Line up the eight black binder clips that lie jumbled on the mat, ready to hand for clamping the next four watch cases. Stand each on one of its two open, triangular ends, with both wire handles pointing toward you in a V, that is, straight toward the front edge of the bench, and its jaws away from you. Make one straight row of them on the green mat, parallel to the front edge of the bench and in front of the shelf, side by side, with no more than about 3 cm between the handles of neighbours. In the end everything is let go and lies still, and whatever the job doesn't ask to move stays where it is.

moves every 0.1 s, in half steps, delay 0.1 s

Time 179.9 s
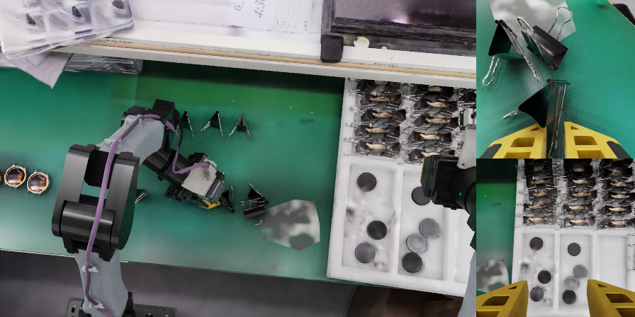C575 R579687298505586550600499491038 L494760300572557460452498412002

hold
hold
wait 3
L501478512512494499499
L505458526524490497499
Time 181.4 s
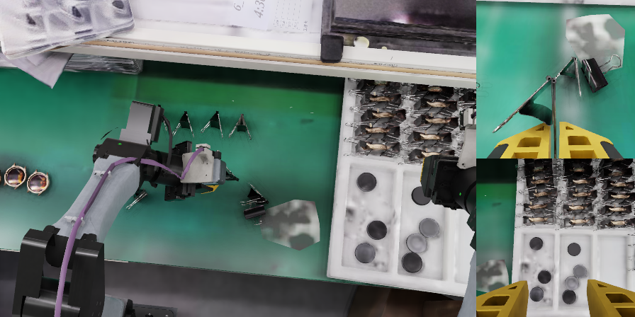C575 R579687298505586550600499491038 L494744308577564505507499400002

L534490565488406501498
L536490570490406501498
L536494568492404501498
L534498567492402503498
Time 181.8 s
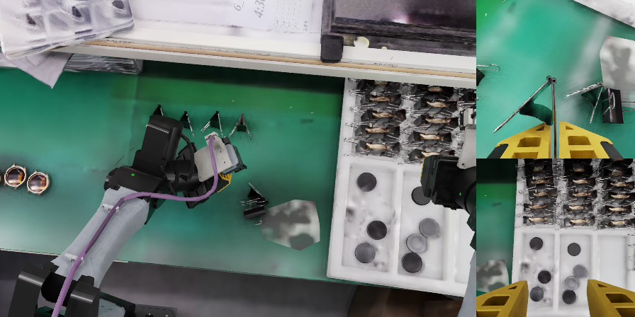C575 R579687298505586550600499491038 L500744311568569525544489411002

L527510555489400507498
L520518548487398512498
L520518550490398515498
L523516558494398517498
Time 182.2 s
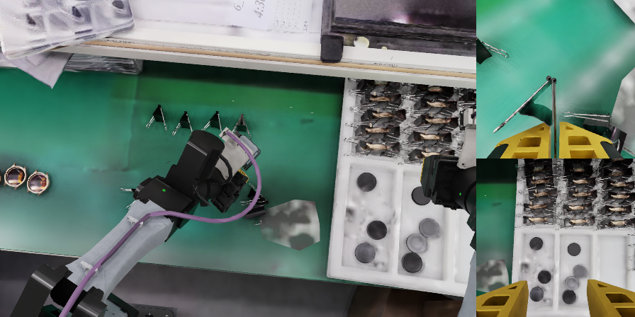C575 R579687298505586550600499491038 L505748311548579538576485436002

L526512563498400516498
L521512560502400516498
L519510558504402516498
L519510556504404518498
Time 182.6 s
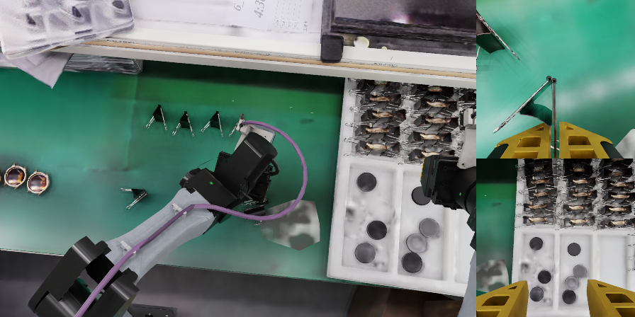C575 R579687298505586550600499491038 L512750316522586546596490472002

L517510556504406518498
L512512555504408518498
L506516554504418518498
L504522550504428516498
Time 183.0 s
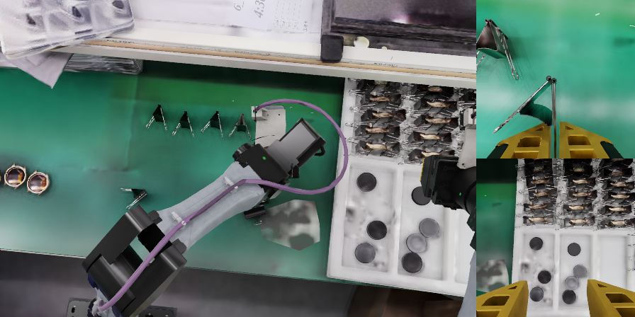C575 R579687298505586550600499491038 L518749325498589546599496512002

L506526556507450511498
L511530563513468507498
L504526550513480509498
L500520538515488508498
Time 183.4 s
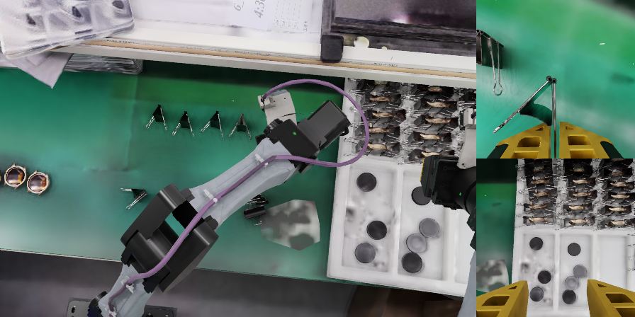C575 R579687298505586550600499491038 L523752330491590544596496528002

L491516529515490508498
L491514527515490508498
L491514527515490508498
L491514527515492508498
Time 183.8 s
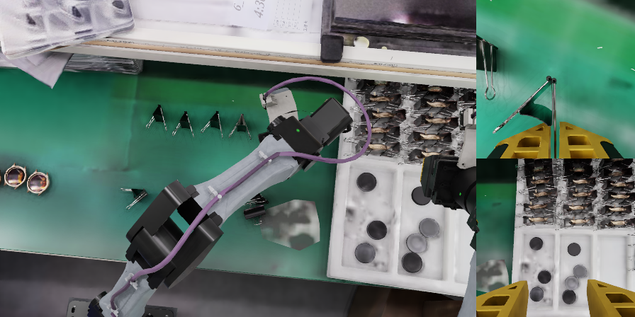C575 R579687298505586550600499491038 L523752331490590543596496529002

L491514527515492508498
L491514527515492508498
L491514527515492508498
L491514527515492508498
L493514527515492508498
L493514523513492509498
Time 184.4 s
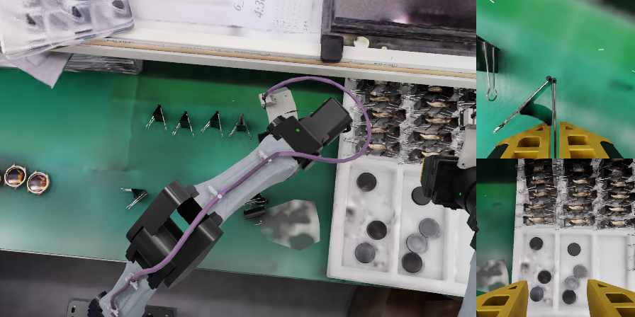C575 R579687298505586550600499491038 L522752331488589544595497530002

L496510521511494507498
L498504518510496503498
L500500518510496503498
L500500518510496503498
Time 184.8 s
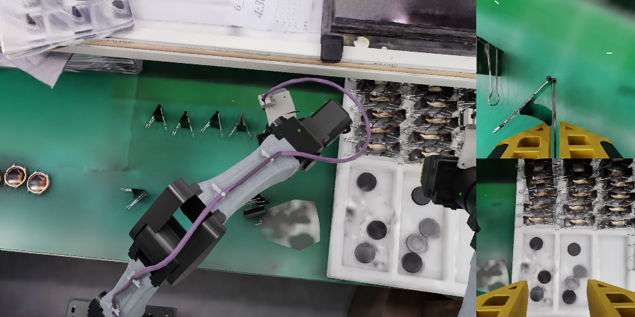C575 R579687298505586550600499491038 L521753332486588545595499531002

L500500518510496503498
L500500518510498503498
L502500518510498501498
L502500518510498501498
L502500518510498503498
L502500518510498503498
L502500518510498503498
L502500518510498501498
L502500518510498501498
L502502514508498501498
L501502512506498501498
L499504512506498501498
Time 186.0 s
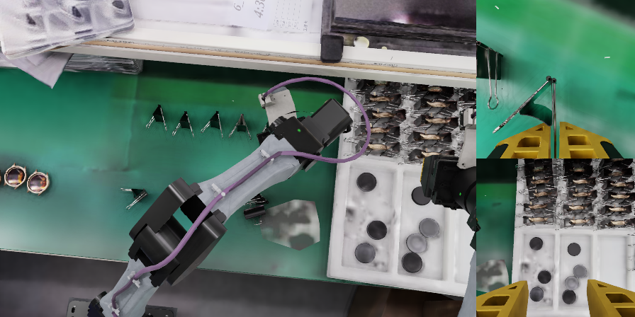C575 R579687298505586550600499491038 L521753332486588546595499532002

L501502512506498501498
L499506508502498502498
L499508506500498500498
L498512504498498502498
L498514504
L502516504
L502518504498500502498
L502518504
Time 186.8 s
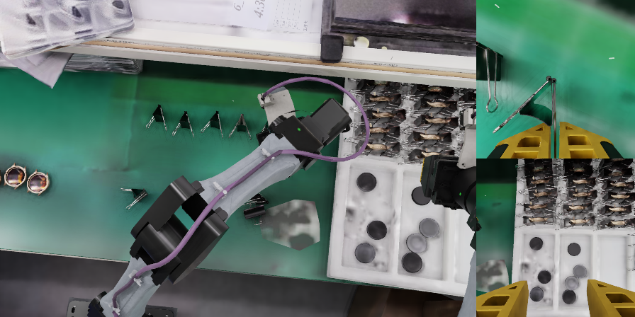C575 R579687298505586550600499491038 L521755333485588545595500532002

L502518504
L505518505498500502498
L502522504
L502526504496500504498
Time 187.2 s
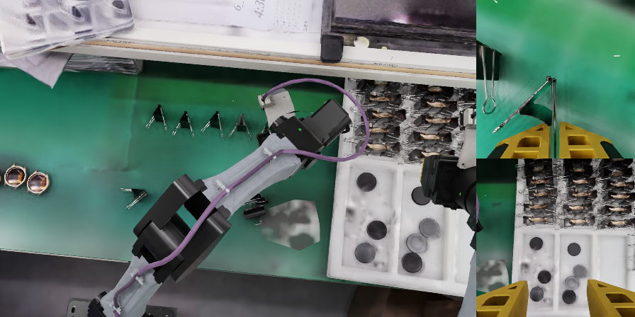C575 R579687298505586550600499491038 L521757333484588544595501532002

L502526504
L504524504
L502524504498500502498
L502524502
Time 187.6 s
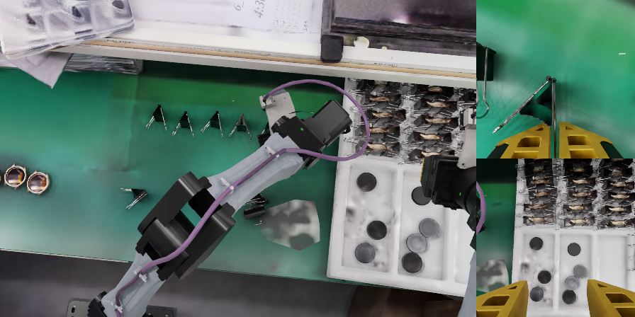C575 R579687298505586550600499491038 L521759333483588544595503532002

L502524502
L500524500
L500522498
L500522498
